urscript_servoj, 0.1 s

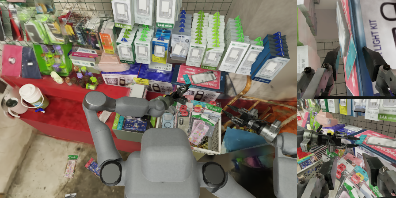R joints -148 41 129 118 80 -17 -59, 331 -351 638, 68 68 -27, 71 -71 1, 44. L joints 142 69 -96 -108 -14 31 -15, 553 -194 509, 66 -73 -19, -13 14 -98, 36. Camera -93 41 1512, 48 2 -88, 2 -100 -2
servoj([-2.5825, 0.7150, 2.2491, 2.0578, 1.3956, -0.3028, -1.0244]) # right
rq_move(129) # right
servoj([2.4781, 1.2018, -1.6729, -1.8819, -0.2376, 0.5404, -0.2619]) # left
rq_move(150) # left

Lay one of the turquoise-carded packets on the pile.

servoj([-2.5479, 0.7047, 2.1936, 2.1062, 1.3427, -0.1799, -0.9652]) # right
servoj([2.4755, 1.2038, -1.6783, -1.8862, -0.2421, 0.5487, -0.2585]) # left
rq_move(253) # left
